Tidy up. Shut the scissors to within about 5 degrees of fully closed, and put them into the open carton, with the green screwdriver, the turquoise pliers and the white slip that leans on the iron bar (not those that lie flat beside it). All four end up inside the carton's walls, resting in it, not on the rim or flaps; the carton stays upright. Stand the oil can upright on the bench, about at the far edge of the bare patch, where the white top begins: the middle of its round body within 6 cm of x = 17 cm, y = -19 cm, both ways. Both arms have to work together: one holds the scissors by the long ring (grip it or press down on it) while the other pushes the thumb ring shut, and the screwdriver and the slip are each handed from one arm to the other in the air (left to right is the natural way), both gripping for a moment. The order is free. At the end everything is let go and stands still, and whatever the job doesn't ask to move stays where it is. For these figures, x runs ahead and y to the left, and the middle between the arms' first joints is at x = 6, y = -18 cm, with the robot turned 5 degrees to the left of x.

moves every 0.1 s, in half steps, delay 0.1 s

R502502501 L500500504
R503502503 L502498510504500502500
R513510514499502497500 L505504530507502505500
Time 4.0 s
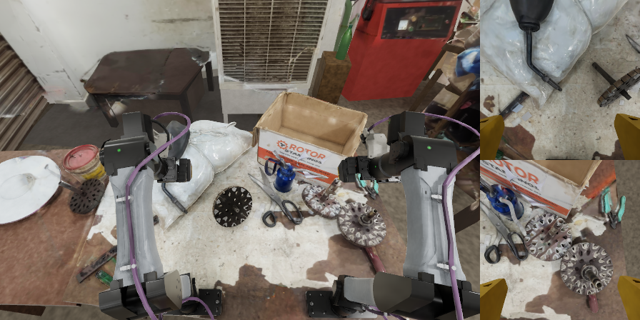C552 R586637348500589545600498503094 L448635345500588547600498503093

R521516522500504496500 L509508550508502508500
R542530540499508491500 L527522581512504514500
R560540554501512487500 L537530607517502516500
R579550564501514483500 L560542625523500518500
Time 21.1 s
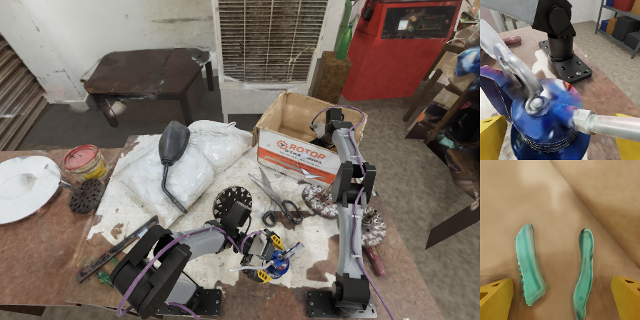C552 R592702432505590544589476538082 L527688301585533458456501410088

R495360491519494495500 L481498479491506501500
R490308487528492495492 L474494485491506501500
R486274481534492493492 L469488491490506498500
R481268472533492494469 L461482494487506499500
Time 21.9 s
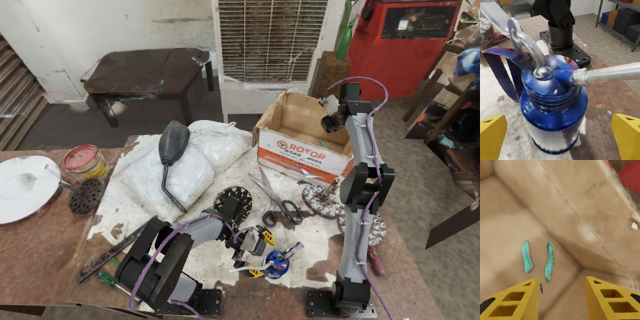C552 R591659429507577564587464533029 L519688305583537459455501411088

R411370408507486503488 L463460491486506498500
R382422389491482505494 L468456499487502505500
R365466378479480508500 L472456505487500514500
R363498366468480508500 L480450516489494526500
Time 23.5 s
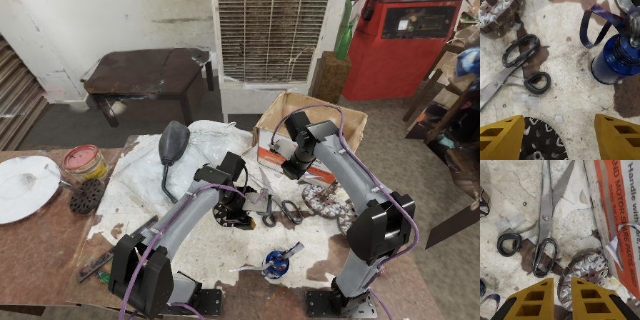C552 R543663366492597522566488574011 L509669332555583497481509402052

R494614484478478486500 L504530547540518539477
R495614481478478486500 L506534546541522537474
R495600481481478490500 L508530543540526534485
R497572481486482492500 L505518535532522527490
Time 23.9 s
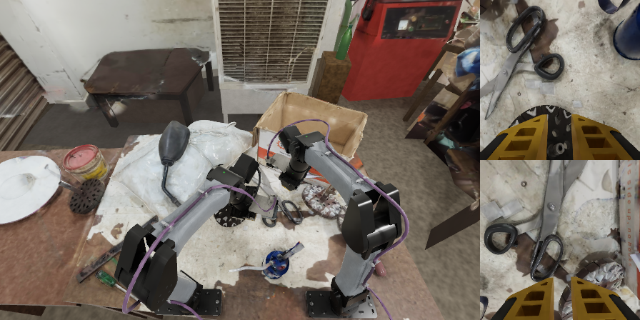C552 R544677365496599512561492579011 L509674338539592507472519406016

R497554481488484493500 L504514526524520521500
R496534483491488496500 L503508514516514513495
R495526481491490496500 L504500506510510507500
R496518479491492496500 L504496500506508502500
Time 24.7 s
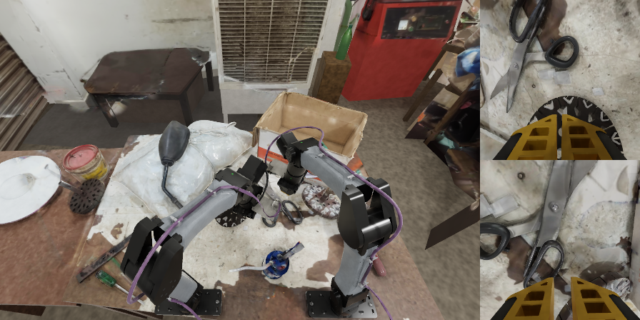C552 R543685365498600510555493583011 L510677344528594519460530413000

R498516475489496495500 L506498492498506499500
R498516475489496495500 L507498490498506499500
R498516473489496495500 L507498490
R500516474489496495500 L506498492
R500516474489496495500 L506498492
R500516474489496495500 L507498490
R500516474489496495500 L507498490
R498516475489496495500 L507498490
R499514478491496496500 L506498492
R500510485493496497500 L506498492
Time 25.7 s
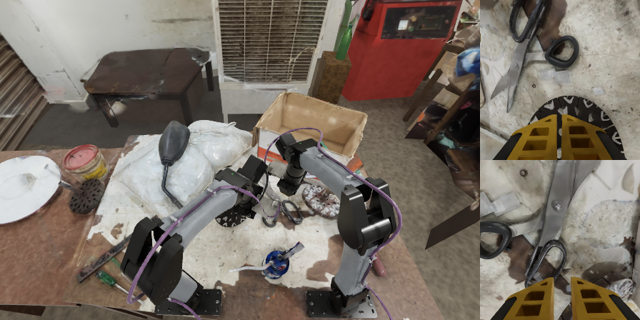C552 R543686364498600508554494584011 L510677344528594519460530413000

R502508486493498497500 L504498491
R503506488494498498500 L504498491
R503504488494498498500 L504498491
R503504488494498498500 L504498491
R503504488494498498500 L504498491
R503504488494498498500 L504498491
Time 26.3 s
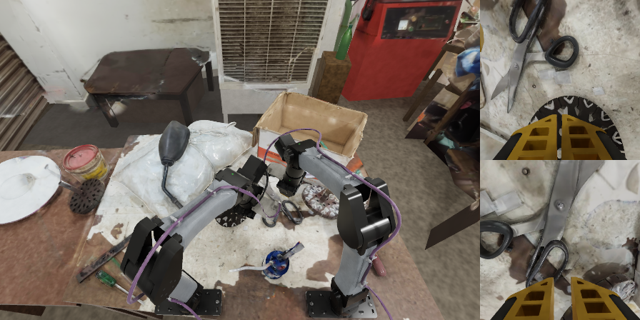C552 R543687364499600508553494584011 L510677344528594519459530414000

R503504488494498499500 L504498491
R503504488494500498500 L503498493
R503504488494500498500 L502498494
R503504488494500499500 L501498494
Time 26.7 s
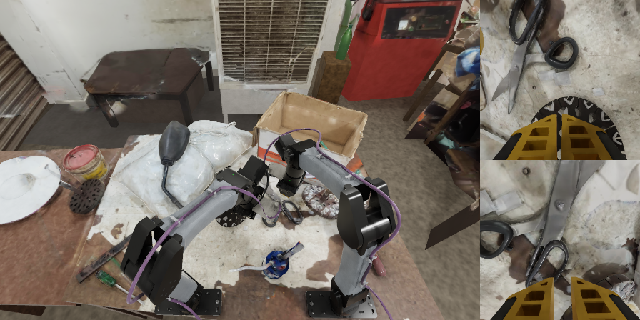C552 R543687364499600508553494585011 L510677344528594519458530414000

R503504488494500499500 L501498494
R503506488494502498500 L502500494
R503508488493502497500 L502502494
R506518485489508495500 L505510493500506500500
R509526484485514494500 L507518494502510501500
R513538479481526490500 L509536495506518502500
R518546477478534486500 L509552495507522503500
R518552477478538486500 L509568495510528507500
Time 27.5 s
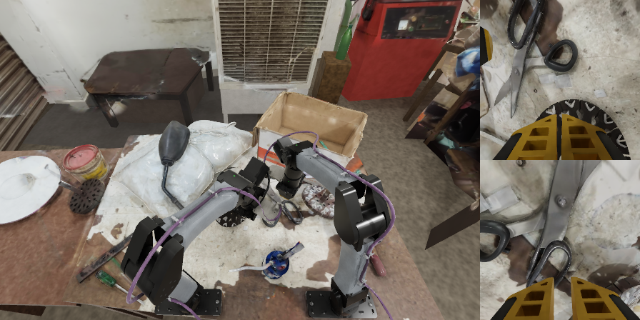C552 R544692363502600502557497582011 L511679343528594519453531417000

R518552479479538487500 L513572501515532506500
R515546485485532489500 L513572505517532505500
R514542487489526491500 L511570509518530503500
R511536489492518492500 L509562510516524503500
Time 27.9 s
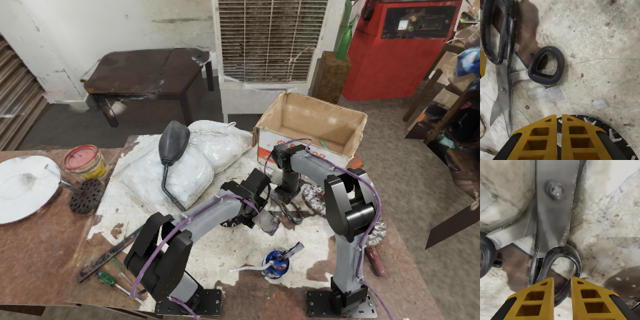C552 R545700361507599492567501574011 L512689342528594518440532427000

R509536495495514496500 L508558512514518502500
R504532500499510497500 L506552511511512500500
R504530500501508498500 L502550510508508501500
R504528500501508498500 L501548507506504501500
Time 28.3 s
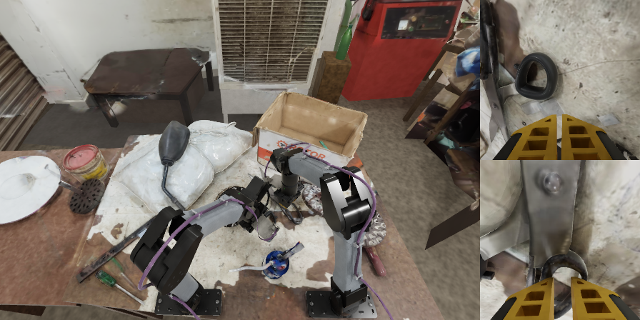C552 R546704359509599489570501572011 L514698343529594520433535434000

R505530498499508497500 L500548504
R505530498499508497500 L502542510
R505530498499508497500 L507534514
R505530498499508497500 L515522521
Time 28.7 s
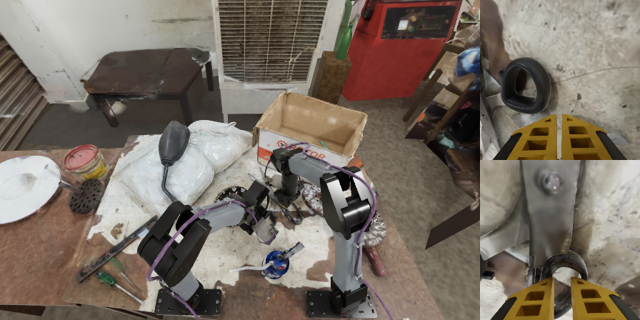C552 R546704359509599490570501571011 L514704343530593520432535436000

R505530498499508497500 L519512528
R505530498499508497500 L527502529
R505530498499508497500 L535492530505498498500
R505530498498508499500 L535494519
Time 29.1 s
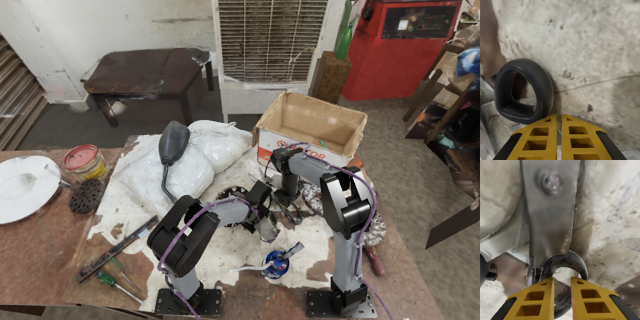C552 R546704359509599490570501571011 L516706345529594519432534436000

R505530498498508499500 L535494515504496500500
R501528498497508501500 L532496511504494500500
R500528496497508501500 L530498511503492499500
R500528496497508501500 L527498509503492499500
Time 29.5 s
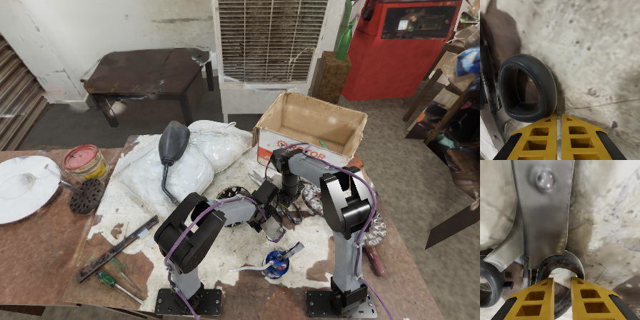C552 R547705360511599491570499571010 L523706346530593520430535438000

R500528496497508503500 L526498511503490499500
R500528496497508503500 L524498510503490499500
R500526496497508501500 L523498512503490499500
R500526496497506501500 L517498511501490498500
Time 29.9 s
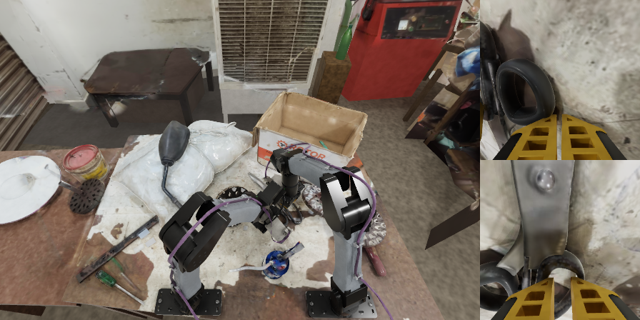C552 R547705360511599491570499571010 L526706346530593520430535438000

R500528496497506503500 L514498513501492498500
R500526496497508503500 L514498513501492498500
R498526495497508503500 L514496513503492499500
R498526495497506503500 L512496514503492497500
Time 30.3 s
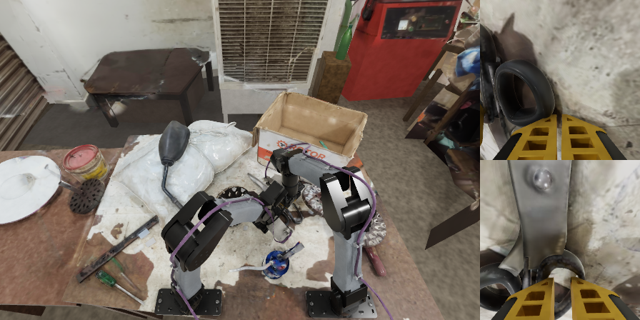C552 R547705360511599491570499571010 L527706346528594520430534438000

R498526495497506503500 L512496514503494497500
R500526496497508503500 L510496513502494496500
R500526496497508503500 L510496513502494496500
R500526496497506503500 L510496513502494496500
R498526495497506503500 L510496513503494497500
R498526495497506503500 L510496513502494496500
R498526495497506503500 L510496513503494497500
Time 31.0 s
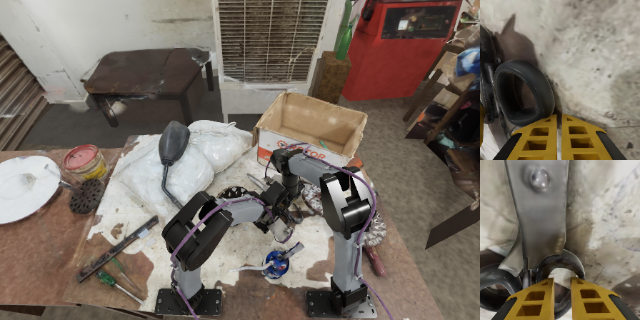C552 R547705360511599491570499571010 L527706346528594520430534437000

R498526495497508503500 L510496513503494497500
R498526495497508503500 L510496513503494497500
R498526495497508503500 L510496513503496497500
R500526496497508503500 L510496513503496497500
R498526495497508503500 L510496513503496497500
R498526495497506503500 L510496513503496497500
R498526495497508503500 L510496513503496497500
R498526495497508503500 L510496513503496497500
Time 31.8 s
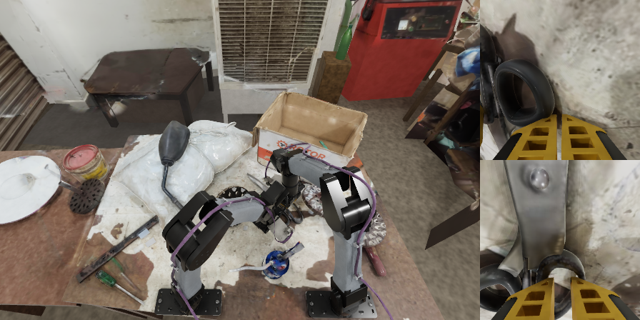C552 R547705360511599491570498571010 L527706346528594520430534437000

R498526495497508503500 L510496513504496495500
R498526495497508503500 L509496510504496495500
R497526492496508505500 L507496509504498495500
R497526492496508505500 L507496509503498497500
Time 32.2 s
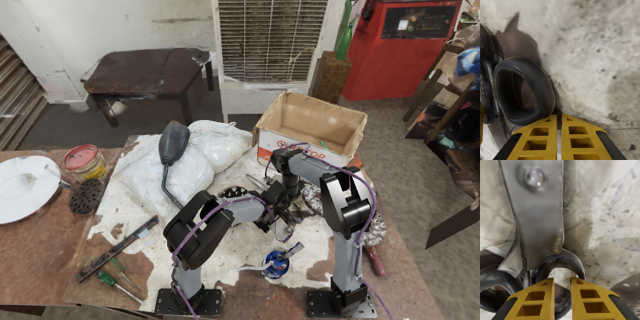C552 R547705360512599491570498571010 L527706346528594520431534436000

R497526492496508505500 L507496509
R496526494496508505500 L507496509
R497526492494508504500 L505494509
R496526494494508504500 L503492508
R496526494496508505500 L494484504
R496526494496508505500 L486474503
R497526492494508504500 L473454497499484493500
R495526491494506504500 L461432494494472489500
R494524493494506504500 L453404487484444482500
R496524494494508504500 L443394480471420477500
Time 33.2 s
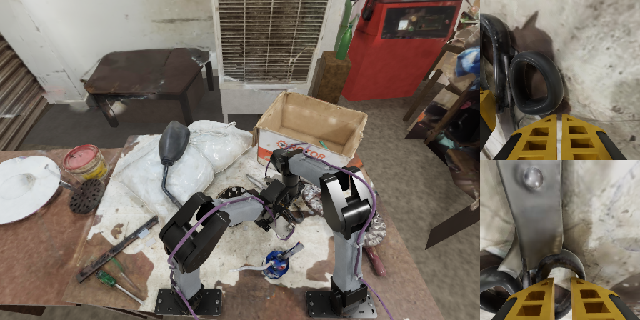C552 R547705360512599492570498571010 L527701347530593522437537431000

R494516493496508505500 L437390469457398473500
R493510495496508505500 L432390460448386469500
R493496497496508505500 L422392447442378467500
R490480498496508505500 L415398438441376466500
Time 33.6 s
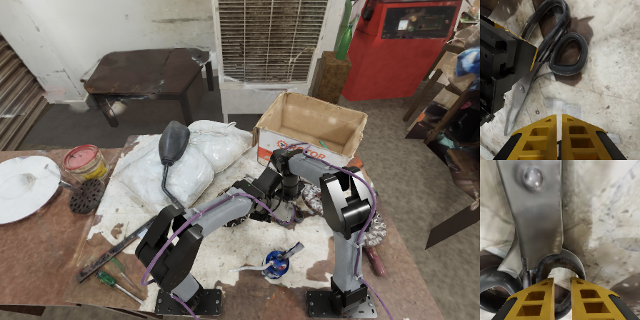C552 R547705360512599492570498571010 L522686346533591526474535410000

R486468503498506506500 L399410440442376467514
R482456506499506508500 L390420447446378468505
R475460509505502515515 L365440469456384475508
R466468507507500518515 L352454485465392481500
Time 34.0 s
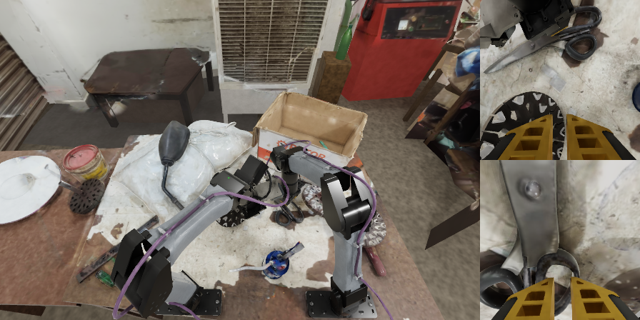C552 R546703362511599493570497571013 L509669341534590528543512411007

R458474512513496525522 L330470495475400487516
R449476522522494531514 L321478498482406490511
R447476528527490533520 L319482486487412495516
R445470533531490535514 L322486474491416496511
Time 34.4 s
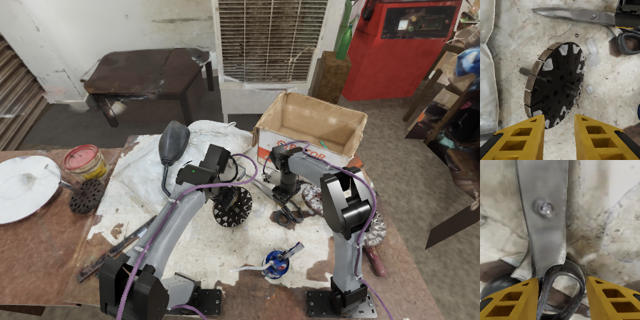C552 R544703363506600495570499572038 L488664345525590535581501441021

R447470538531490535516 L329492452492418499516
R449472537528492531509 L334494436492420499511
R459480530523492527505 L343502420487422499516
R466484525519494521500 L349510410481424498511
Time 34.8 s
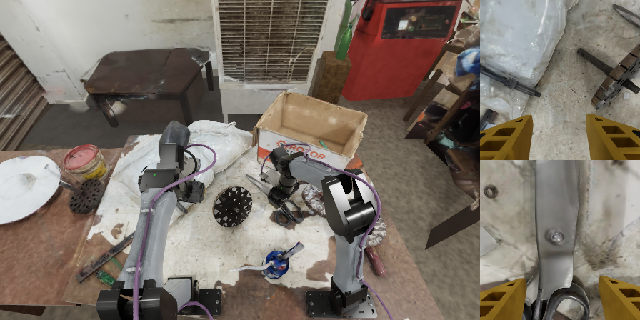C552 R539706366495600505567500574060 L457660344506590544599498490045

R471486518516496518500 L358518405476426496508
R477494514513498514500 L362518405474430495500
R477500512510498513500 L364516405473434493500
R480502511508498512500 L368518407472436490500
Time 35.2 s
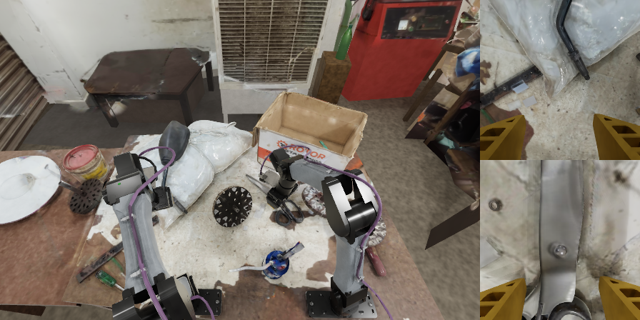C552 R537707367491599508566499575060 L435661335492592538596497528055

R482496512506498511500 L374522397469440487500
R483498508504498510500 L382524389468444484500
R484498506504498510500 L392526371468446478500
R484498506504498510500 L402528358470448474500
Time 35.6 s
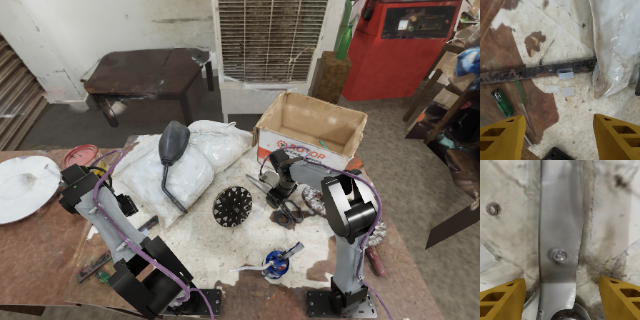C552 R537708368491599510565499576060 L407663322485597521575497566055

R484498506504500510500 L429538355473456471500
R484498506504500510500 L453546360476462470500
R484498506504500510500 L483560386482474471500
R484498506504500510500 L498568412485484474500
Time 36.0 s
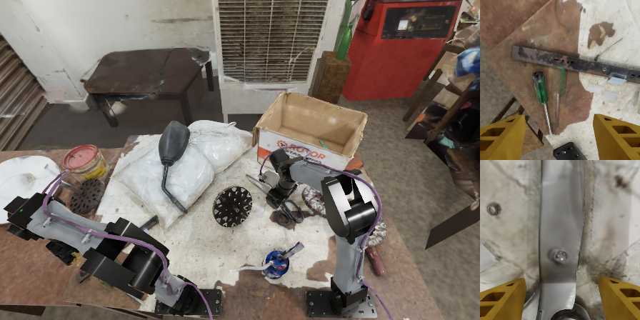C552 R537708368491599510565499576060 L390669303490599508552498586055

R484498506504500510500 L513572445490494478500
R484498506504500510500 L523580462491500481500
R484498506504500510500 L527572472492502483500
R484498506504500510500 L525558476495502487500
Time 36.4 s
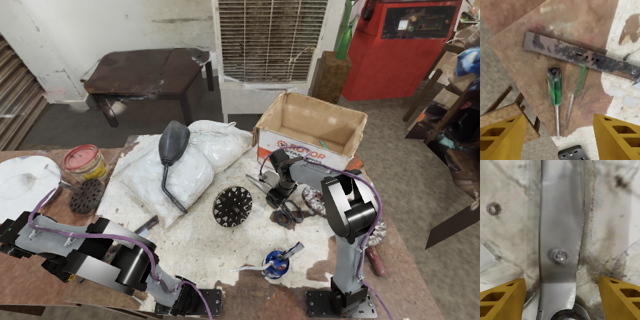C552 R537708368491599510565499576060 L387679296497600504546498589055

R484498506504500510500 L522538479496502490500
R484498506504500510500 L525526478496502490500
R484498506504500510500 L528522479495504487500
R484498506504500510500 L534520477495504487500
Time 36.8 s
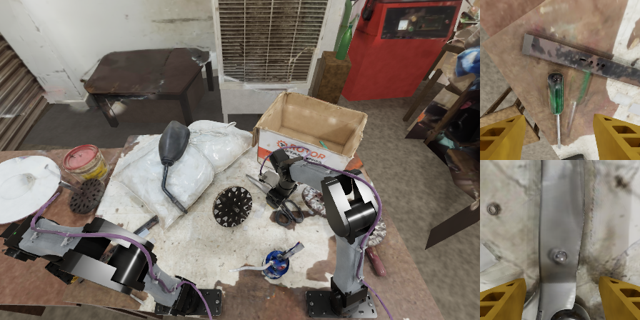C552 R537708368491599510565499576060 L386683296496600504545498589055

R484498506504500510500 L535520478495504485500
R484498506504500510500 L537518479494502484500
R484498506504500510500 L538518477494502484500
R484498506504500510500 L536518476494502484500
R484498506504500510500 L535518478495502487500
R484498506504500510500 L535518478495502487500
R484498506504500510500 L535518478495502485500
R484498506504500510500 L536516476494502484500
R484498506504500510500 L538516477494502484500
R484498506504500510500 L535516478495502485500
R484498506504500510500 L535516478495502487500
R484498506504500510500 L535516478495502487500
R484498506504500510500 L535516478495502487500
R484498506504500510500 L535516478495502485500
R484498506504500510500 L538516477494502484500
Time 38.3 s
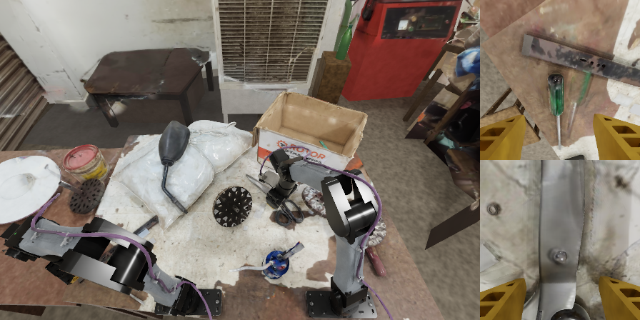C552 R537708368491599510565499576060 L386683296496600504546498589055

R484498506504500510500 L533512479495502487500
R484498506504500510500 L531510483495502487500
R484498506504500510500 L531510483495502487500
R484498506504500510500 L531510483495502487500
R484498506504500510500 L531510483495502487500
R484498506504500510500 L531510483495502487500
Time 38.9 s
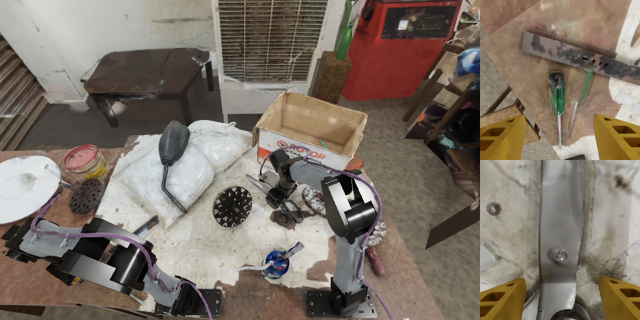C552 R537708368491599510565499576060 L387684295497600504546498589055

R484498506504500510500 L530508485496502490500
R484498506504500510500 L522504490497502492500
R484498506504500510500 L513500495
R484498506504500510500 L508496497
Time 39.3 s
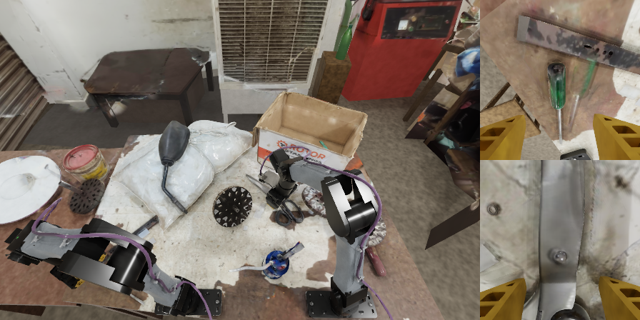C552 R537708368491599510565499576060 L390685294502600502546498589055

R484498506504500510500 L507496499
R484498506504500510500 L507496499
R484498506504500510460 L505498498
R484498506504500510460 L505498498
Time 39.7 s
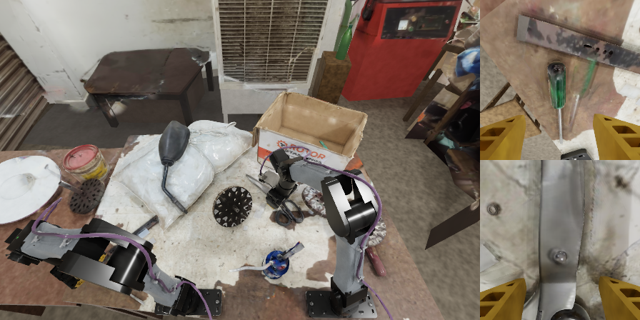C552 R537708368491599510565499576060 L390685293502600502546498589055

R488492508505500509460 L506508496
R491494505504500506465 L506516496
R493494506504500506465 L504530495500498500500
R491494505502500505465 L494540498
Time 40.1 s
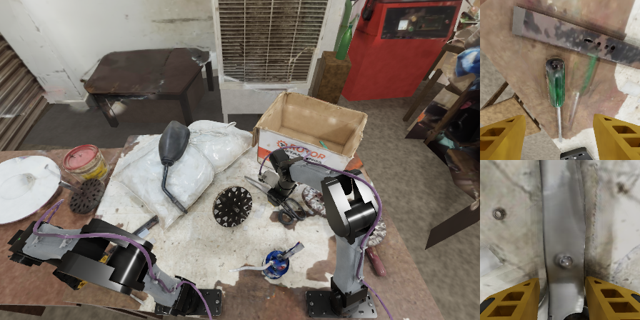C552 R536708368489599510565499576036 L391687293504600501546497589055

R491492505504500506490 L487550499502496505500
R490490504504500506490 L483556499501496507500
R484482502504500506490 L480554500501496507500
R478472500504500506490 L480550502503496508500
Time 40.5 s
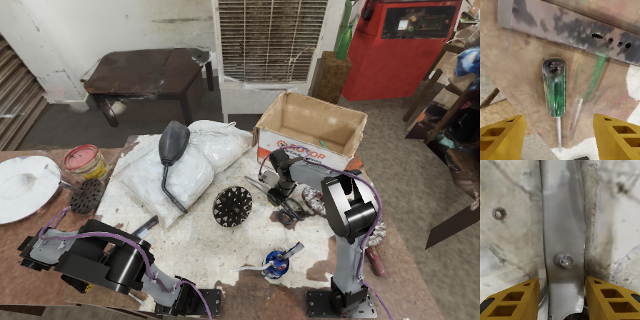C552 R536708368489599510565499576036 L393694292506600501546497589055

R470450498504500506490 L477542503503496508500
R463426495504500506490 L479540504503498508500
R466386499505502504490 L482534506503498508500
R475348507508504506490 L484530506501498507500
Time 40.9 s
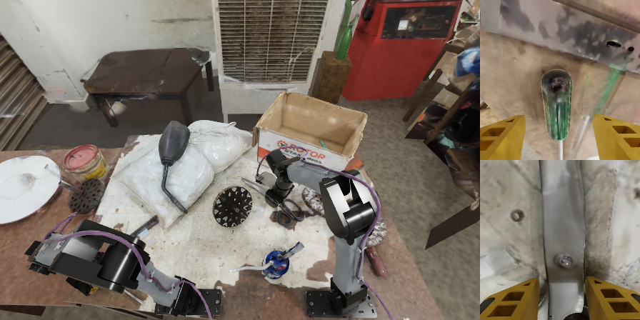C552 R533707366489599508563500578036 L392702292505600501545497589055

R490314509514502504490 L485522505501498507500
R504294500516500503490 L484518506501498507500
R520280484520500500490 L487512505502498505500
R530278471522498499490 L490508504
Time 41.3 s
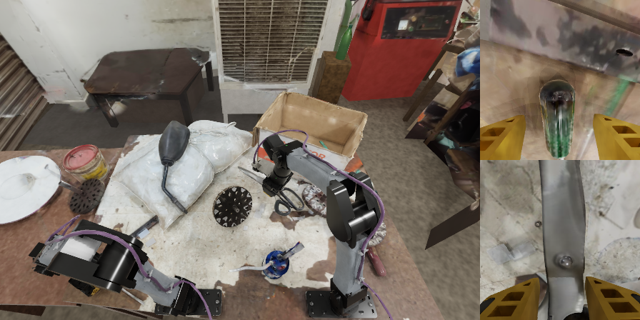C552 R530691369489599511562499578036 L392705292504600501545497589055

R540284471528500501490 L491506505
R544288478533504505490 L492506503
R553294498543510512490 L494506504
R558298518551516517490 L494506504
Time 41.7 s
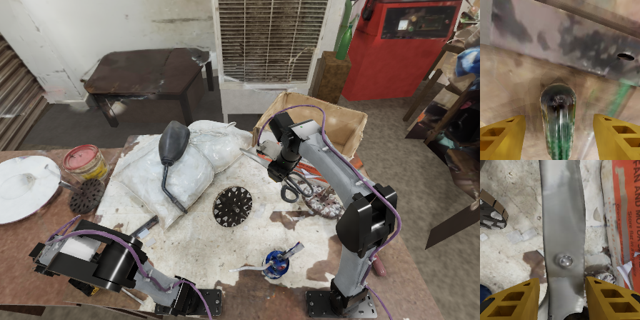C552 R533661369488597523562489578036 L391705292503600501545497589055

R567318546555522519490 L494504504
R567334568557522520490 L494504504
R565366597557522515490 L494504504
R561388623557520513490 L494504504
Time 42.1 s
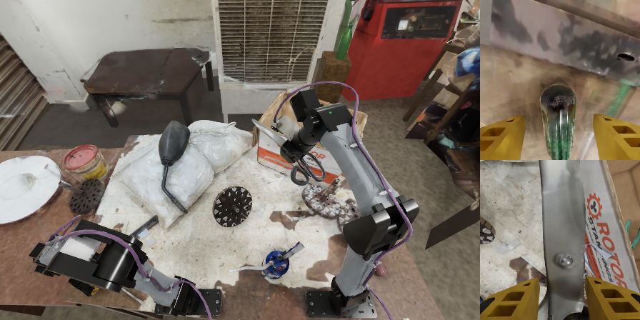C552 R542641376486590542571480568036 L391705292503600501545497589055

R563414653556520511490 L494504504
R567434674557520509490 L495504502
R581440678559520505490 L497502503
R590428673562520502490
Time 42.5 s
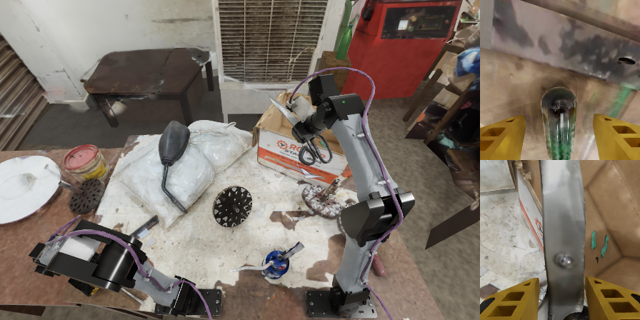C552 R553638396490583555578473556036 L390706292503600501545498589055

R601414662567518500490
R607404656570518499490
R603424635560516497490
R597448626551512493490
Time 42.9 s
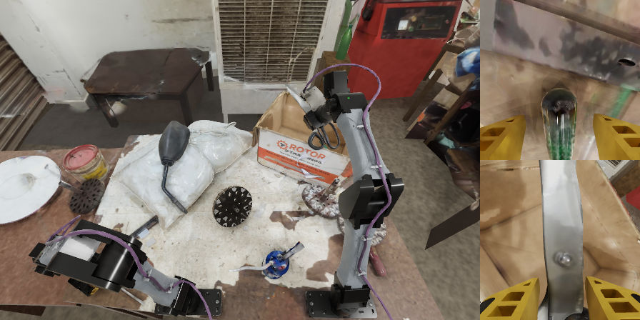C552 R568641416496574567583465543036 L390706292502600501545498589055

R577498605532508492490
R553530579515502491490
R526552552501498492490
R510562533492494492490
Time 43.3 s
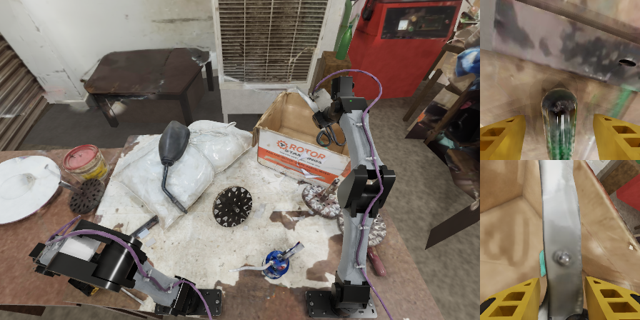C552 R580655429502575566584463540035 L390706292502600501545498589055

R503568512485492494490
R503574503481492494490
R500568500482494497490
R497562501484496497490
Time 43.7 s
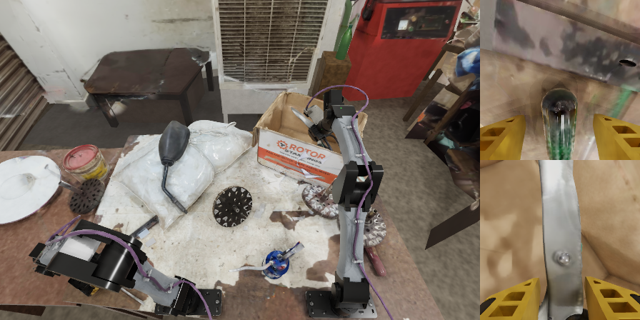C552 R580677428502586551581469549035 L390706292502600501545498589055

R495550502489496500490
R494540504492498499490
R492534503496498500490
R490536502496498500490
